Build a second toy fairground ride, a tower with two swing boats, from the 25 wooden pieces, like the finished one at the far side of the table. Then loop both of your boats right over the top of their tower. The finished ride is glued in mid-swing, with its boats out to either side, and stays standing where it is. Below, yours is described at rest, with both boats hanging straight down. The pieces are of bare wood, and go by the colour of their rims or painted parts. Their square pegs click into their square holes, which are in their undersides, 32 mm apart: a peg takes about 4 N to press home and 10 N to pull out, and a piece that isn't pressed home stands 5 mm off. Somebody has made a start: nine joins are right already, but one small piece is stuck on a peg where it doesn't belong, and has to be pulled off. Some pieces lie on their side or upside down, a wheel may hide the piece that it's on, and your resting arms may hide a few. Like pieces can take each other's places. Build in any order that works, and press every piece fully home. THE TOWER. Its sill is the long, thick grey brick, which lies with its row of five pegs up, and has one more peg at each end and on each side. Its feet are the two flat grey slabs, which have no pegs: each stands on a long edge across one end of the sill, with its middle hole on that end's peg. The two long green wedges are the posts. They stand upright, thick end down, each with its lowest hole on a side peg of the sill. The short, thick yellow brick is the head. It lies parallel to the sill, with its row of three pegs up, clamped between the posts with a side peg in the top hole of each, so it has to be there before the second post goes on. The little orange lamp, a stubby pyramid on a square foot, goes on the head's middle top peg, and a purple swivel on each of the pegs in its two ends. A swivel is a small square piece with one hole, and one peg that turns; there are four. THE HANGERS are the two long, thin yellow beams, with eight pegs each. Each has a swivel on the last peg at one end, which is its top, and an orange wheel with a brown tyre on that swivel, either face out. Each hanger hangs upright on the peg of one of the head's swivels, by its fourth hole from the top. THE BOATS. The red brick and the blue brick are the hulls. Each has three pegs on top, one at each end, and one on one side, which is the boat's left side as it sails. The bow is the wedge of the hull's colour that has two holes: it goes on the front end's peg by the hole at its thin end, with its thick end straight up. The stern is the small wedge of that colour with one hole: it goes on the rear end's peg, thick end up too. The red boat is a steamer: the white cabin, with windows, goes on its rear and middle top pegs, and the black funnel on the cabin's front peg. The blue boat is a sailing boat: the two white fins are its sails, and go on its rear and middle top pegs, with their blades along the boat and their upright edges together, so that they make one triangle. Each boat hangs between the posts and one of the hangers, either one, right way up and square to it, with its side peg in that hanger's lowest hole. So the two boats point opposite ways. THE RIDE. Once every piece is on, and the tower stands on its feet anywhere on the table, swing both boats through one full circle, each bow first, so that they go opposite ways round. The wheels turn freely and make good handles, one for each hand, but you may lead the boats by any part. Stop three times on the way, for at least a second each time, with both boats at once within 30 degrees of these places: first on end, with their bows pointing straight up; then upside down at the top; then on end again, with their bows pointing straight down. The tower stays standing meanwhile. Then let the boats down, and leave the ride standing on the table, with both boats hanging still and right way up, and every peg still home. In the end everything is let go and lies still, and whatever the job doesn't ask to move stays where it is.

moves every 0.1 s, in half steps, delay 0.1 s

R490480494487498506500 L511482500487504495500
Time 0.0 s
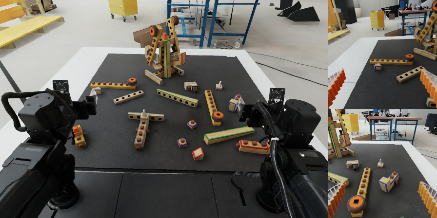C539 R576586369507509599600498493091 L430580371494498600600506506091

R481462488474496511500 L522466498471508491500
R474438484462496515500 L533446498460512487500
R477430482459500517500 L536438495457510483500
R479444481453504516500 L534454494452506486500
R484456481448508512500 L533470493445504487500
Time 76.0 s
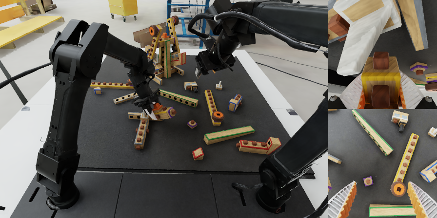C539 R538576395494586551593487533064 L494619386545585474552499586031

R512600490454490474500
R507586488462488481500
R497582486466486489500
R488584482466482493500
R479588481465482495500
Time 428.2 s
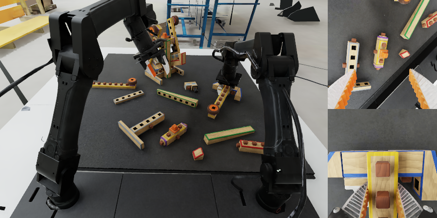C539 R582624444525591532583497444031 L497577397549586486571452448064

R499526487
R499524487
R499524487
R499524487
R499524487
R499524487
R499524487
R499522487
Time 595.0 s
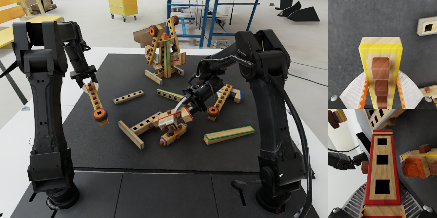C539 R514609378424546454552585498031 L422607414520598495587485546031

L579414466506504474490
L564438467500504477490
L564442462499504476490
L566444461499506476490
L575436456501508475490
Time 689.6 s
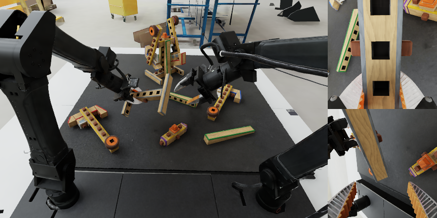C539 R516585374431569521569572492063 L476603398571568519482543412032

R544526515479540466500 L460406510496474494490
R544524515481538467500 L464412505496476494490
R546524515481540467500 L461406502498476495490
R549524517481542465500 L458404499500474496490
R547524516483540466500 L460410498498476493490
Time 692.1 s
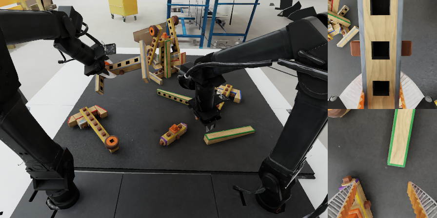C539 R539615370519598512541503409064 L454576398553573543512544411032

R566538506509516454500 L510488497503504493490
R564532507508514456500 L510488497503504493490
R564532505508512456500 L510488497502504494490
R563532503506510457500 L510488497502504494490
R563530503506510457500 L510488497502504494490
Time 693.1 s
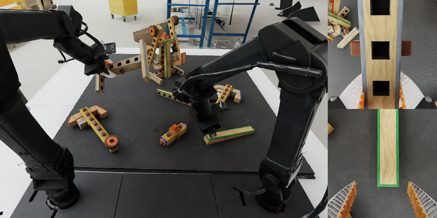C539 R544622369536593512528502404064 L454575398554572543512543411032

R550512504502500467500 L507492498
R550512504502500467500 L507492498
R551512502500500466500 L507492498
R551512502500500468500 L507492498
R551512502500500468500 L507492498
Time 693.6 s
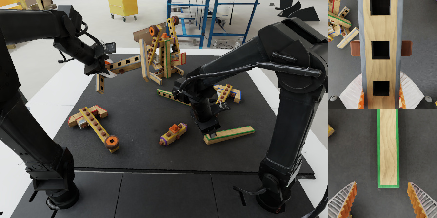C539 R544622369536592513527502404064 L454575398554572543513543411032

R551512502500498468500 L505494498
R549512502500498468500 L504494500
R551512502500498468500
R549512502500498468500
R551512502500498468500
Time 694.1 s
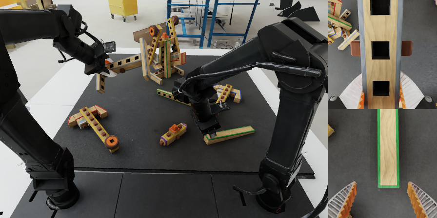C539 R544622369536592513527502404064 L455574398556571543513544411032

R551512502500498468500
R551512502500498468500
R551512502500498468500
R551512502500498468500
R546510503501498470500
R537502504503498475500
R528494506503498482500
R523492507504500484500
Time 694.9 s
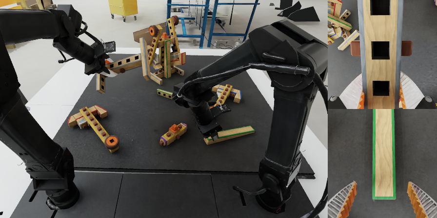C539 R547625369543589512528499404064 L455574398556571543513543411032

R523492507503500486500
R521492506503500486500
R521490506503500486500
R519490505503500486500
R521490506503500486500
R521492506503500486500
R521490506503500486500
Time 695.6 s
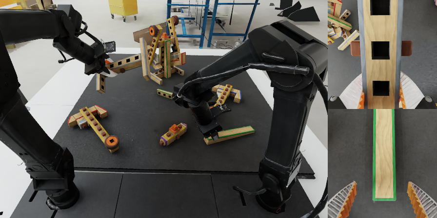C539 R547625369544589512528499404064 L455574398556571543513543411032

R520492503503500486500
R520492503503500486500
R522492504503500486500
R522492504503500486500
R522492504502500488500
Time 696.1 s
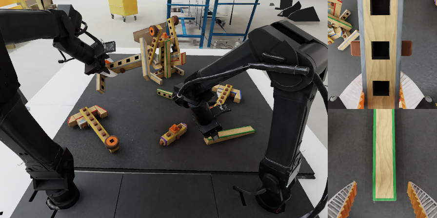C539 R547625369544589512528499404064 L455574398556571543513543411032

R522492504502500488500
R522492504502500488500
R520492503502500488500
R520492503502500488500
R518492503502500488500
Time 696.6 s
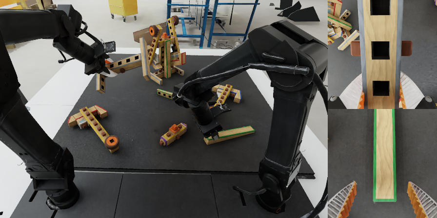C539 R548625369544589512528499404064 L455574398556571543513543411032

R516492502502500490500
R516494502502500490500
R515494501502500490500
R515494499500500489500
R515494499500500489500
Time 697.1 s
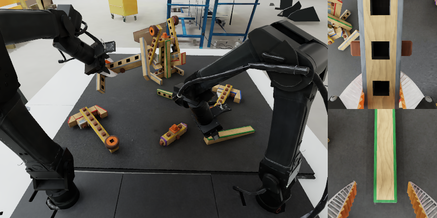C539 R548625369545588513529499404064 L455574398556571543513544411032

R517494500500500489500
R516494502502500490500
R516494502502500490500
R515494501500500489500
R515494499499500491500
R515494501501500492500
R515494501501500492500
R513494501501500492500
R513494501501500492500
R515494501501500492500
R515494501501500492500
R515494501501500492500
R513494501501500492500
R513494501501500492500
R513494499501500492500
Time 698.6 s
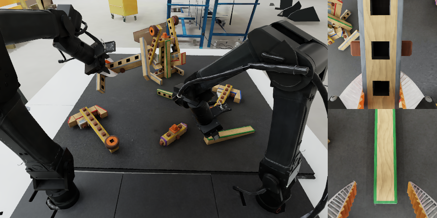C539 R548625370546588513529499404064 L455574398556571543513544411032

R513494499499500491500
R511494498499500491500
R511494498498500493500
R511494500500500494500
R511496500500500494500
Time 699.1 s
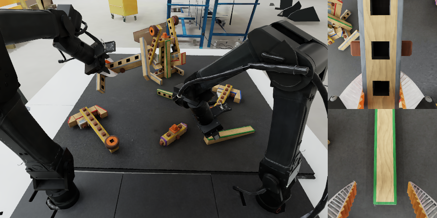C539 R549625370546588513529499404064 L455574398556571543513544411032

R511496500500500494500
R511496500500500494500
R511496500500500494500
R511496500500500494500
R511496500500500494500
R509496499500500494500
R507496498
R505498498
hold
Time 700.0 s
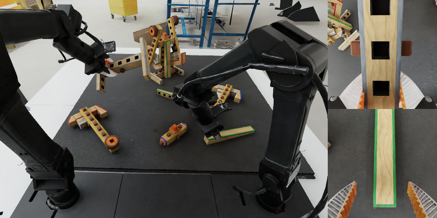C539 R549624370548587514529499404064 L455574398556571543513544411032

hold
hold
R505502498499502497482
R505504498501502498482
R507506498501502498490
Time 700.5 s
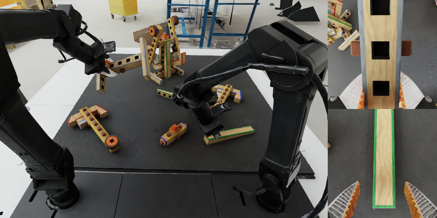C539 R550624370549586514529499404051 L455574398556571543513544411032

R509508499
R508510501
R507512503
R503510508
R498508510
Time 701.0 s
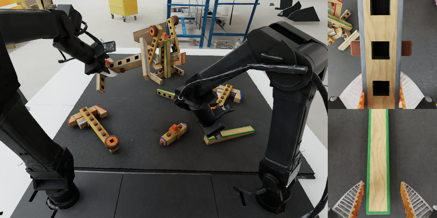C539 R552625368551585512528497404046 L455574398556571543513544411032

R495506513505500504500
R493504512505500504500
R493504512505500504500
R493504512505500504500
R493504512505500504500
R493504512505500504500
R494504510505500504500
R495504509
R498502506
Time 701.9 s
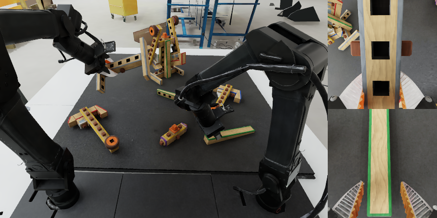C539 R552626369550586513528498404046 L455574398556571543513544411032

R499502504
hold
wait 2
R505508504
R509516504
R515524506
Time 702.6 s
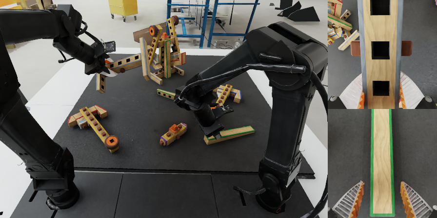C539 R552626370550586513527499404046 L455574398556571543513544411032

R513526505
R510524508
R505520508
R505518508
R506516507
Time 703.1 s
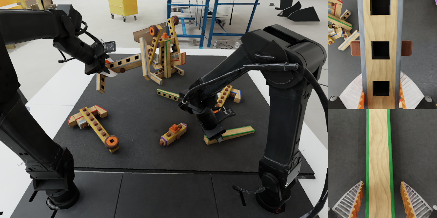C539 R555631370550586512526499403046 L455574398556571543513544411032

R506516507
R504514506
R502512505
R500508504
R501504503
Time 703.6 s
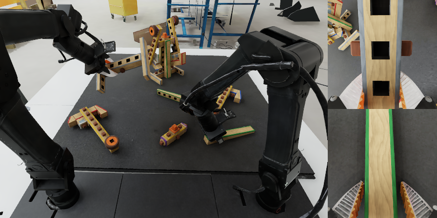C539 R556634371550586513526499403046 L455574398556571543513544411032

hold
hold
hold
hold
R500500500498498499474
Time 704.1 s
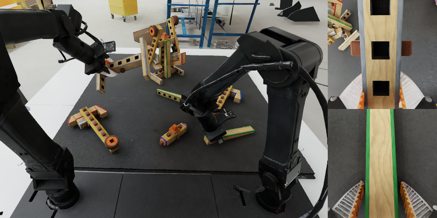C539 R556634371550586513527499404046 L455574398556571543513544411032

R499500502498498499474
R499500502500498500486
R499500502500500500489
R500500500500500500489
R500500500500500500489
R500500500
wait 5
R497476501
R497452503
R497424503500502504490
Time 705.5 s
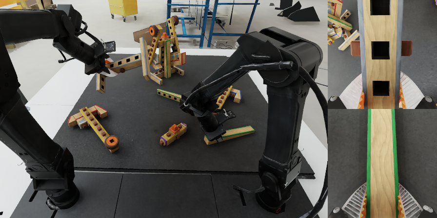C539 R556634371550586513527499404031 L455574398556571543513544411032

R492396505503502508490
R487380501508502518490 L505512493491492501490
R486382492505500526490 L511522489484486502490
R488404482501500526490 L511526487480482501490
R483408476500498532490 L511534483477478504490
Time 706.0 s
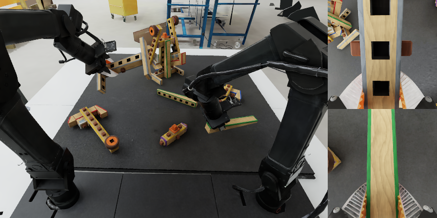C539 R555618373544588519526507404031 L456574398555571543516541410032

R478408472502496539490 L508540479474474505490
R477424476502496535490 L502538479478476507490
R472420478504492540490 L500542477476474508490
R464422476504490545490 L499540474476472508490
R455416476507486554490 L501542470475470510490
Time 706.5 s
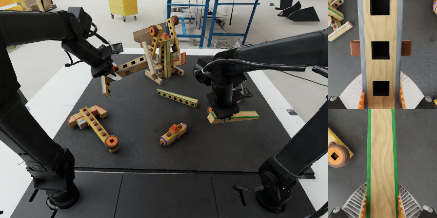C539 R554605370528593523526516405031 L459578396551576540526531409032

R445414481509482559490 L500546466473468509490
R434420487509478561490 L498546465474464511490
R428426492509474561490 L495546462473460513490
R422426498510470562490 L494546459473454513490
R417422504514468563490 L491548458473450515490
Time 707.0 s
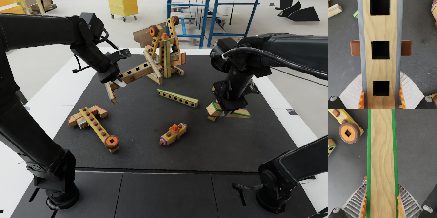C539 R549595367499596528526527407031 L463583392543582537540519411032

R412416511519464563490 L487548456475446516490
R409408519522464564490 L483548455476444519490
R407400524528462566490 L479546455479444520490
R408392529532460566490 L476542456481442521490
R409386529535458565490 L472540457485442522490
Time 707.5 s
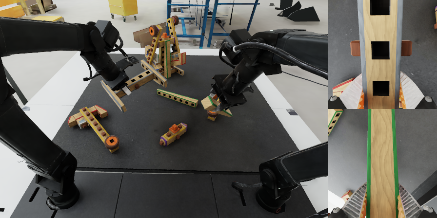C539 R541589366470592527531536412031 L466590387530588536562510422032

R411382530538456564490 L469536458489440524490
R416380530540456563490 L466534461491440524490
R419382527541456561490 L464530465494440526490
R426384525540458558490 L464528467498440527490
R430388525539460554490 L461528468500440528490
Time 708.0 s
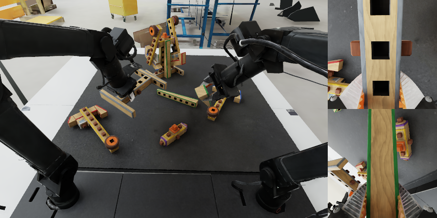C539 R532580370444578528533553422031 L468593382515591537582510443032

R437396525536460550490 L460528472504440529490
R441400526537462549490 L458528475505442532490
R447404527536464546490 L459528478507444533490
R449404526537464544490 L459524480509446533490
R453412527537464542490 L460514487515448534490
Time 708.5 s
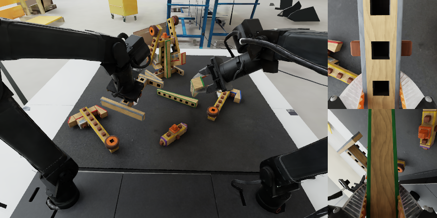C539 R526575374427564525533564431031 L470595378499591541594515469032

R454416530535464542490 L464506493519450533490
R456428537534466541490 L469496497526452533490
R456436541533466543490 L473486503531454531490
R459448544531466542490 L478476507537456531490
R463456546529468541490 L482472508542456531490
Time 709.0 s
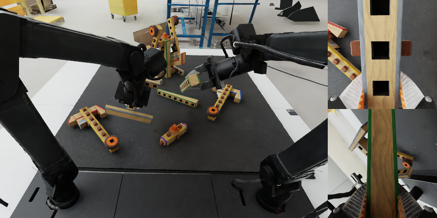C539 R522576381417553519531571437031 L472598376483587546597522495032

R465468547528468539490 L488468508548460531490
R467474547528470539490 L493464508551462530490
R453480540527470540490 L492462510552466531490
R439484530527470540490 L491458512553470529490
R442470516528474539490 L481462510542478529490
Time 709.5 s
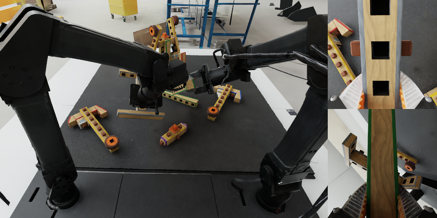C539 R518586390411544512529575440031 L480596377470576558595522520031

R454458502522478532490 L484458509543484527490
R466446493519480529490 L491456507545486528490
R475440493517482524490 L500456504549490529490
R476446489513482522490 L505458504549492529490
R479450488511484521490 L501456503548494527490
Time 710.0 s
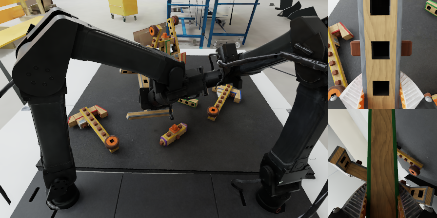C539 R515588393408538512526580446031 L486594377464565567593516534031

R479450488511484521490 L500452504548496525490
R479452488509484521490 L503450503548500525490
R480454486510484519490 L507450503548502527490
R479454483510482519490 L513452501548504525490
R479454483510482519490 L517450500549506523490
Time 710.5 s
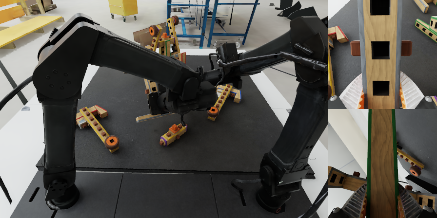C539 R515587393408537512525581447031 L493593376463552577591504541032

R480454484510482519490 L506454502541506527490
R480454484508484518490 L506454507536508529490
R480454484508484518490 L505456508533508530490
R479454483508484518490 L508458507531510531490
R480454484508484518490 L507460505528510532490
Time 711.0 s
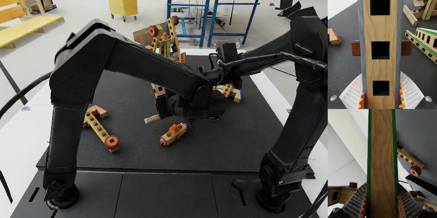C539 R515587393408537512525581447031 L499591375464543583590494543032

R480454484510482519490 L505462504526510532490
R480454484510482519490 L502462505526510533490
R479454483508484518490 L502462505526510533490
R480454484508484518490 L502462505525510535490
R480454484508484518490 L500462504523510535490
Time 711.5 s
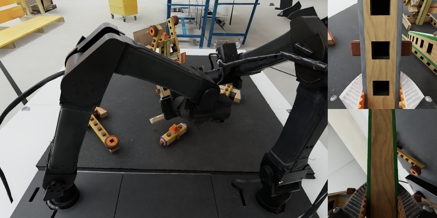C539 R515587393408537512525581447031 L503590375465539585590489542032

R480454484510484519490 L494464504521512536490
R480454484508484518490 L488466504520512538490
R480456484508484518490 L488466504518510537490
R480454484510484519490 L488466504518510537490
R480454484510484519490 L488468504518510537490
